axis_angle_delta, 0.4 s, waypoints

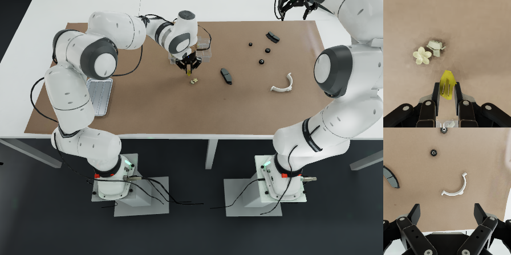R 520 -410 337, -6 -6 -100, -3 -100 6, 87. L 497 41 40, 0 1 -100, -4 100 1, 22. Camera -302 3 987, 43 2 -90, 1 -100 -2

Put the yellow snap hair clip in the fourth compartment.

right gripper: 8.8
left position: -0.7 0.4 6.6; rotation: -0.02 -0.01 1.00 21.0; gripper: 0.0
